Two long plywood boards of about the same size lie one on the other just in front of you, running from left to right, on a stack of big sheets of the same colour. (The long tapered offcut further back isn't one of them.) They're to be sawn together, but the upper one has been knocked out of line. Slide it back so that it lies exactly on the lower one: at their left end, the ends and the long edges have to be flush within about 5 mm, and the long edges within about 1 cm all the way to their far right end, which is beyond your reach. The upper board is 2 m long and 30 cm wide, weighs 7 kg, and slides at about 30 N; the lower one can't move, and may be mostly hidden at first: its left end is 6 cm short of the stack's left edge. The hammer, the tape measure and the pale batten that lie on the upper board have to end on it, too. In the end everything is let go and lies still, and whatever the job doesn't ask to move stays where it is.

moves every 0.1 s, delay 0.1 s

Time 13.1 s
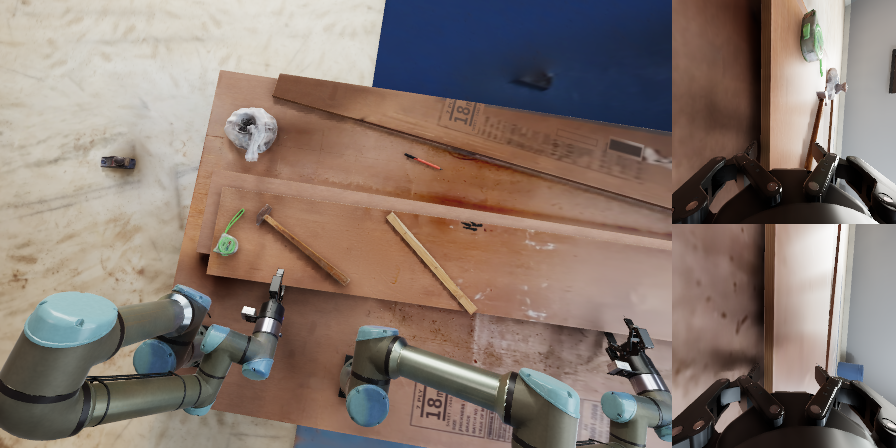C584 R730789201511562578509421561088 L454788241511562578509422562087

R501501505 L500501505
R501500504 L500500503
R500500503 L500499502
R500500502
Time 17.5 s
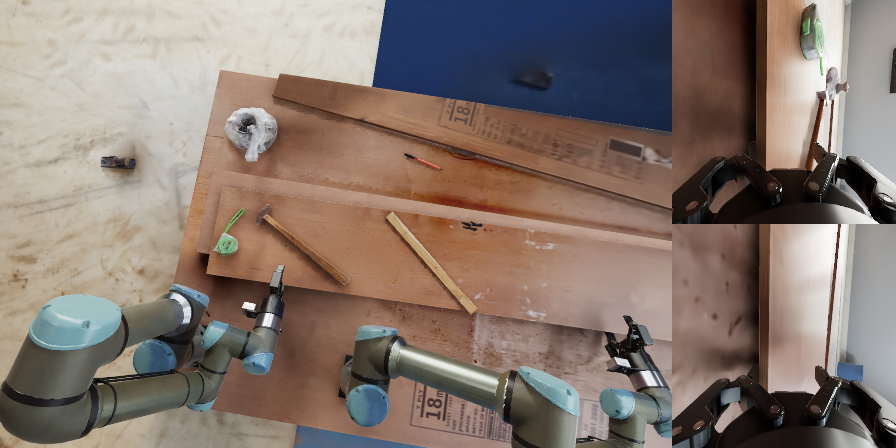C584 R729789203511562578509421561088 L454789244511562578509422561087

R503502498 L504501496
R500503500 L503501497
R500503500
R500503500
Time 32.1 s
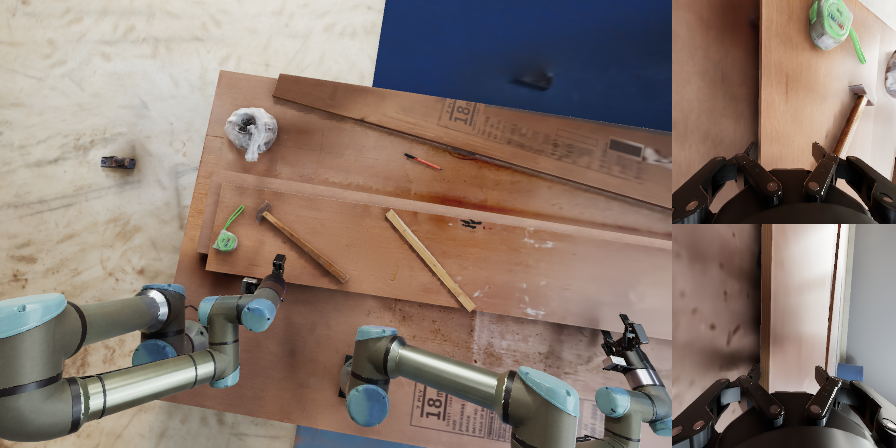C584 R726789204511562578509421561088 L454789245506593536513463592087

R505497492 L510465495
R508496493 L531464491499500500500
R510495494 L547471489
R512495496 L562484488498501501500
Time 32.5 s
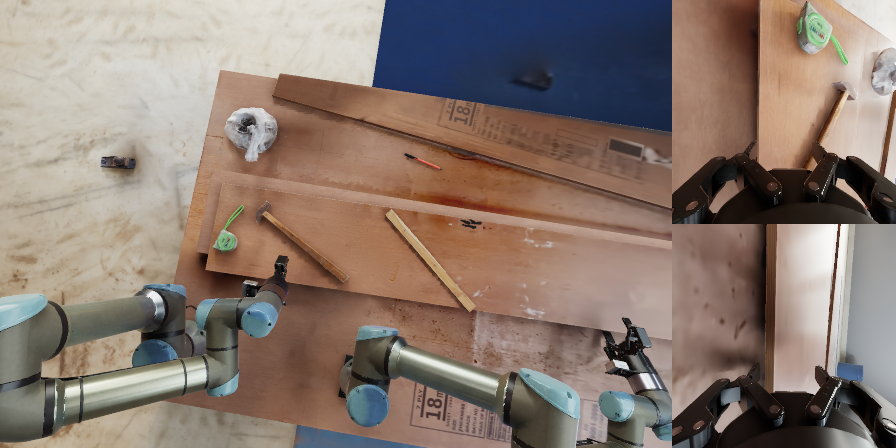C584 R728788201511562578509421561088 L460778243506593535513464592087

R513494497 L564494489
R513496499 L566501490
R513497500 L565501490499500500500
R511498501 L565501490
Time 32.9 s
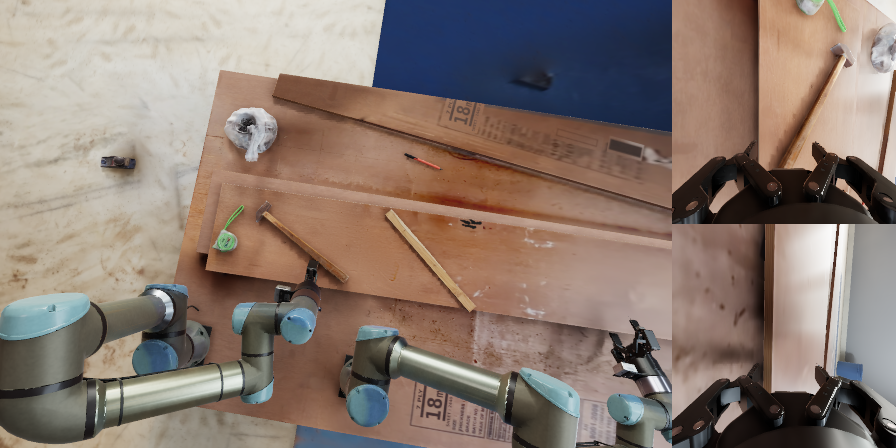C584 R733787200511562578509421561088 L483775239505594534514466593087

R509499502 L566500489498500500500
R505499502 L566501489
R502500502 L566501490
L565501490499500501500
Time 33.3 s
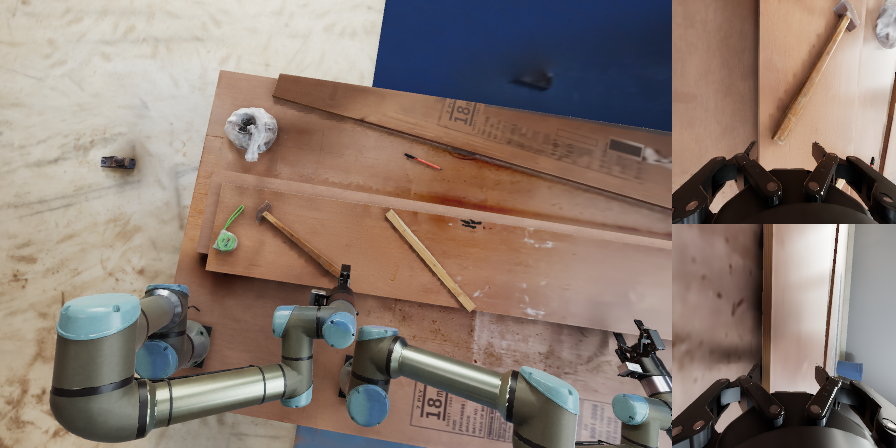C584 R736787200511562578509421561088 L508774236506595532514467594087

L565501489
L563510490498500501500
L561519491
L543530495
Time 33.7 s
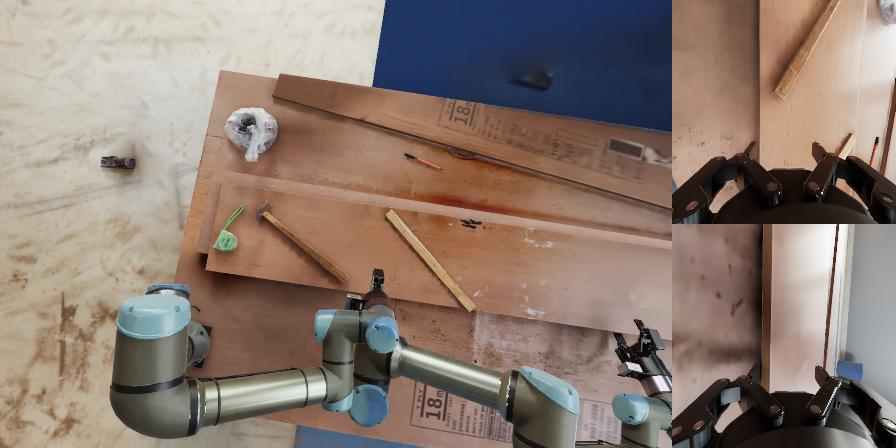C584 R736787200511562578509421561088 L531776232505595531514469594087

L526534497499500500500
L509533499
L505527500
L501519501
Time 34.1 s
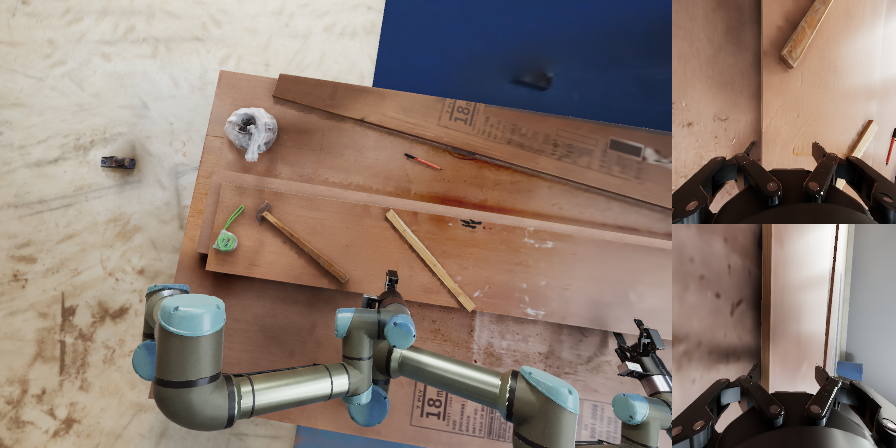C584 R736787200511562578509421561088 L541788231505595530514470594087

L500516500
L500509500
L499505500
L499502500
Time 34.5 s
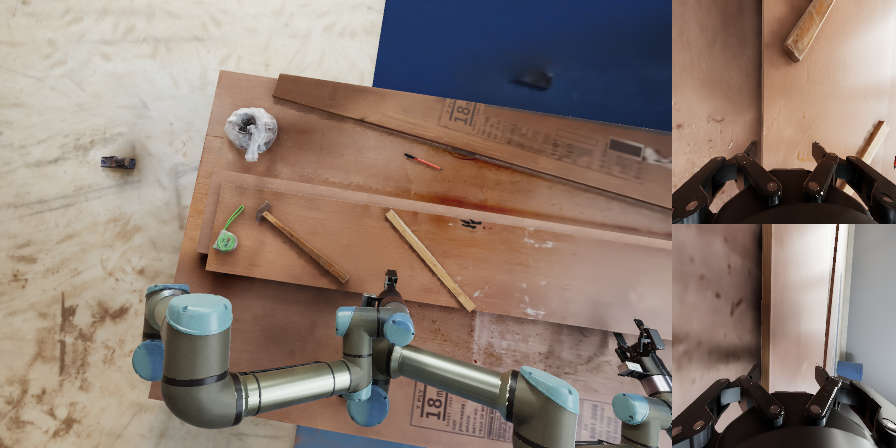C584 R736787200511562578509421561088 L541791231505595530514470594087

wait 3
R500499500500501500500 L500502502
R500499501 L501504503
R500500501 L501503504
R500499502 L501502503
